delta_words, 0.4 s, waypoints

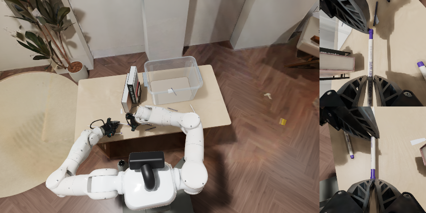R -219 1289 546, -49 87 9, 18 0 98, 6. L -313 1296 557, 54 58 61, -11 77 -63, 9. Camera 1360, 0 88 47, 100 0 0

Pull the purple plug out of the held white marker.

R right 46 down 8 near 3 tipaway 0 close 6 L right 1 down 2 tipleft 1 close 9
